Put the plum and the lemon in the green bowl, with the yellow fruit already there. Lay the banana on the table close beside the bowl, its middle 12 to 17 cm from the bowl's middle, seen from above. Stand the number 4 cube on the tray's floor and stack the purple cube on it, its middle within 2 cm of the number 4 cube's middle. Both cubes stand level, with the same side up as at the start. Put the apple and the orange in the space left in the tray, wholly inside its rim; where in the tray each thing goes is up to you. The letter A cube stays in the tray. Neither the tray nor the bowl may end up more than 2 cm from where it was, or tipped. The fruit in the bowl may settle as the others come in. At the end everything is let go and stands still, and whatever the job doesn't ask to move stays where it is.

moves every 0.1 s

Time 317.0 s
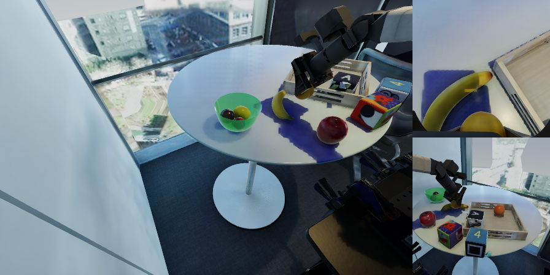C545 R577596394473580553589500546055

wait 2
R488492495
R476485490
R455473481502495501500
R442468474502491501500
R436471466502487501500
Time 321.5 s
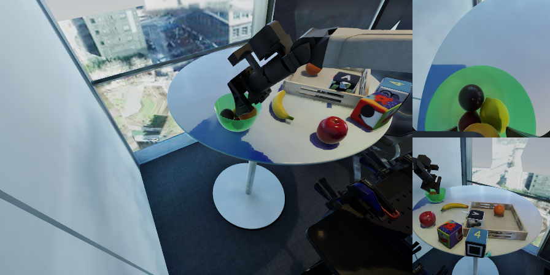C545 R522593371447573544564500577068

R521426485502519508500
R528414484502527511500
R531412485502531512500
R534436492499531508500
R537462499496530504500
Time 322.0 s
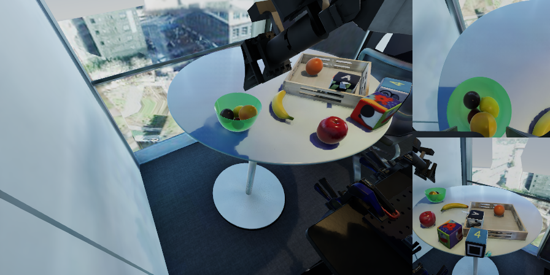C545 R528568368452566558581509558068

R545499509491535500505
R552524513488540497505
R559542524486546496500
R564557532485550494500
R560563536486545494500
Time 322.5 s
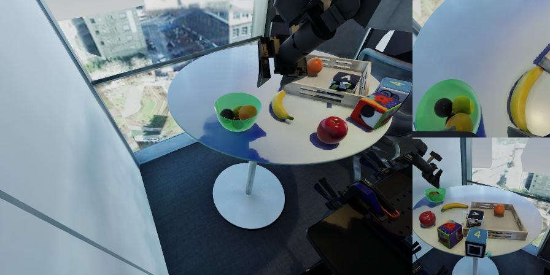C545 R541574374475573564597516520072

R554569536487538493500
R543554527491525493500
R533536519496515495500
R521517509499508496500
R511507504501504497500
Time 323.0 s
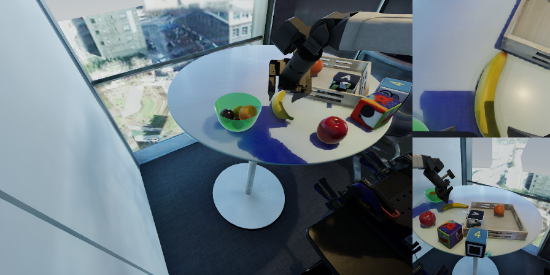C545 R556595384500583556599509488072

R504498505503503499500
R504497505503503499500
R504497505503503499500
R504497505503503499500
R503497505503503500500
R502497504502502500500
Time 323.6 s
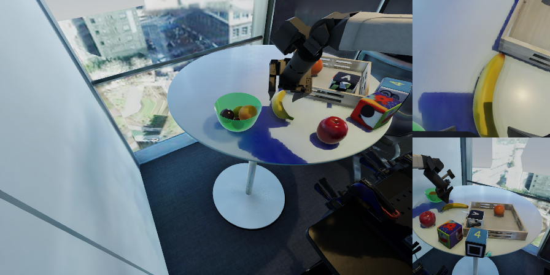C545 R557595384501582558599508486072

R501498503
R501499501
hold
hold
hold
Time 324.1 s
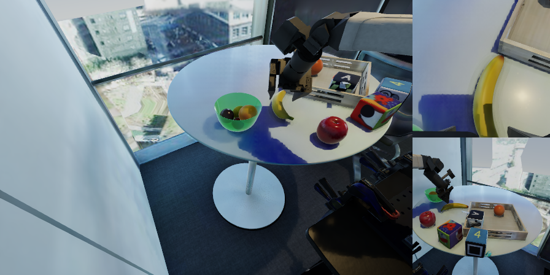C545 R557595385502581559599508486072

hold
R502507509500501501500
R503515518500502501500
R503522523500503501500
R502531523
R498531518
R493525512
